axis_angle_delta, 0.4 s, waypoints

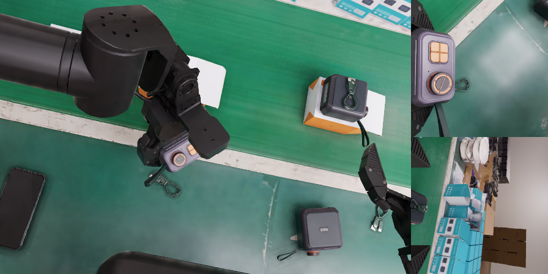R 376 -354 255, 94 23 -26, 25 -97 3, 108. L 301 8 114, -20 -18 -96, -69 72 1, 89. Camera 159 35 845, 23 -10 -97, 19 -97 15

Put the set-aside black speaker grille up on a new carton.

left position: 6.2 9.9 0.3; rotation: 0.63 -0.51 0.58 27.4; gripper: 7.4
